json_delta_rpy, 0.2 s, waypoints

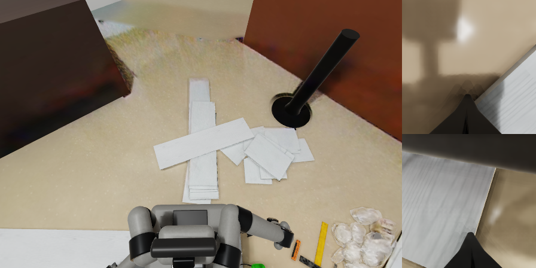R 36 -295 20, -30 70 -65, 95 30 -12, 0. L -155 431 15, 0 22 -98, 71 68 15, 0. Camera 34 -36 1331, 49 -3 -87, -2 -100 2

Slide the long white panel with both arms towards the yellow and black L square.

{"right": {"position": {"x": 21.9, "y": 3.3, "z": -1.7}, "rotation": {"roll": 0.7, "pitch": -1.8, "yaw": -5.4}}, "left": {"position": {"x": 13.7, "y": -4.7, "z": -2.8}, "rotation": {"roll": -0.5, "pitch": -0.7, "yaw": 0.4}}}
